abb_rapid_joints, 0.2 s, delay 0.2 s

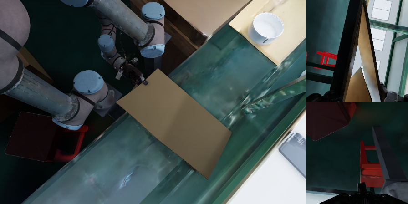R joints -81 -83 108 -76 -84 -173, -286 -436 165, 65 0 -76, 0 100 0, 0. L joints -53 -54 147 -92 -47 259, 159 -45 31, 99 -11 1, 2 19 98, 65. Camera 399 -295 938, -17 22 -96, 80 60 0
T_ROB_R: MoveAbsJ [-81.0,-83.2,108.3,-75.9,-84.4,-172.6], vmax, fine, tool0;
T_ROB_R: g_MoveTo 0.0;
T_ROB_L: MoveAbsJ [-53.2,-54.3,146.5,-91.7,-47.2,259.0], vmax, fine, tool0;
T_ROB_L: g_MoveTo 65.4;

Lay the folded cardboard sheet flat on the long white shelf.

T_ROB_L: MoveAbsJ [-52.5,-54.8,146.7,-91.6,-46.4,262.5], vmax, fine, tool0;
T_ROB_L: g_MoveTo 2.6;
